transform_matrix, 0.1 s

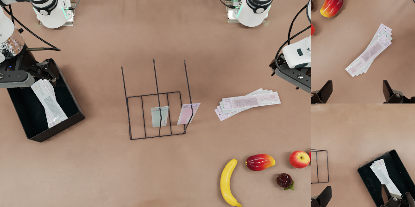R 573 -330 408, 14 0 -99, 7 -100 1, 89. L 509 478 301, -1 4 -100, -58 -81 -2, 89. Camera 864 28 1052, -34 -1 -94, 0 100 -1
right matrix: 0.988 0.065 0.140 0.573 0.066 -0.998 -0.001 -0.330 0.139 0.010 -0.990 0.408; gripper: 0.089
left matrix: 0.812 -0.583 -0.011 0.509 -0.582 -0.812 0.036 0.478 -0.030 -0.022 -0.999 0.301; gripper: 0.089

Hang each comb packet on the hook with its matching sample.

right matrix: 0.961 0.096 0.258 0.596 0.105 -0.994 -0.019 -0.234 0.254 0.045 -0.966 0.383
left matrix: 0.600 -0.800 0.005 0.498 -0.800 -0.600 0.019 0.466 -0.013 -0.015 -1.000 0.218; gripper: 0.090
